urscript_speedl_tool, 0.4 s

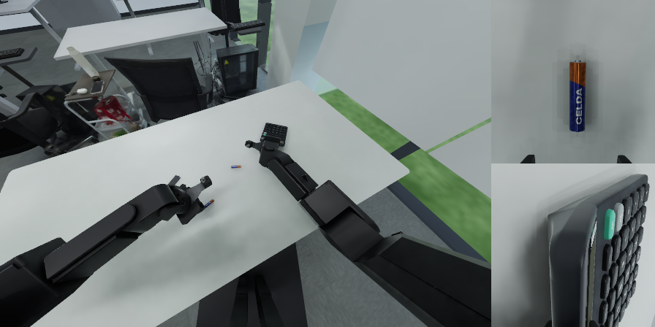R 116 518 414, 24 54 81, 15 -84 52, 15. L -171 488 115, 19 97 17, 65 1 -76, 38. Base. Camera 545, -1 87 50, 100 1 0

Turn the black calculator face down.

speedl(in_tool([-0.006, 0.005, 0.004, 0.00, 0.00, -0.01]), a=5) # right
rq_move(255) # right
speedl(in_tool([-0.001, -0.001, 0.001, 0.00, 0.00, 0.00]), a=5) # left
rq_move(160) # left
set_base([0.000, 0.000, 0.000])
